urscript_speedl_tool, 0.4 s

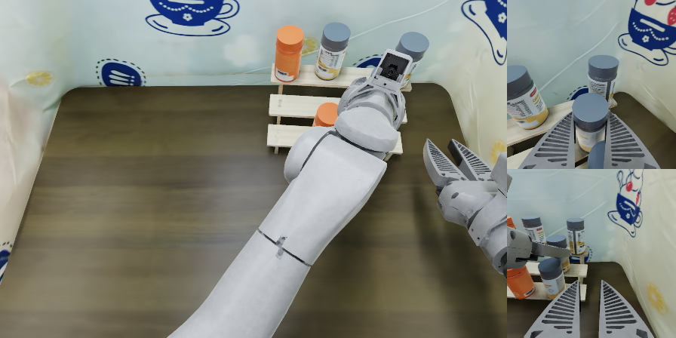R 327 505 284, 4 45 89, 100 0 -4, 34. L 240 508 423, 39 56 73, 88 0 -47, 54. Camera 663, -2 90 44, 100 2 0

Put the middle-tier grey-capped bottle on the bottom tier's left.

speedl(in_tool([0.000, 0.000, 0.000, 0.00, 0.00, 0.00]), a=5) # right
rq_move(181) # right
speedl(in_tool([0.038, 0.000, -0.027, 0.00, 0.00, 0.00]), a=5) # left
rq_move(168) # left
